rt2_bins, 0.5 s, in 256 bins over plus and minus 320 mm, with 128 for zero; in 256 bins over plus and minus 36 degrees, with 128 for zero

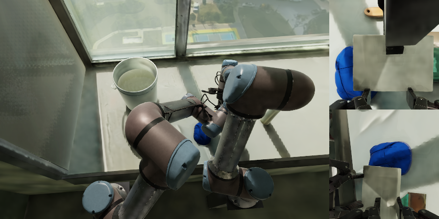R 392 -286 98, -60 13 -79, 77 -16 -62, 28. L 306 -259 85, -1 0 -100, -25 -97 0, 61. Camera -93 43 1121, 48 -2 -88, -7 -100 -2

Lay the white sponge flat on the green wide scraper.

0 127 117 125 128 128 128 174 127 117 125 128 128 128 80
